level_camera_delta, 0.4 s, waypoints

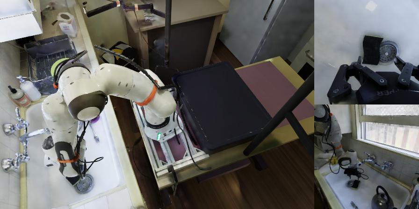R -475 1154 360, -1 100 -2, 85 -1 -52, 81. Camera 1079, 0 82 57, 100 0 0

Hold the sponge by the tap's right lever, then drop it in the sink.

R488527497499498501500
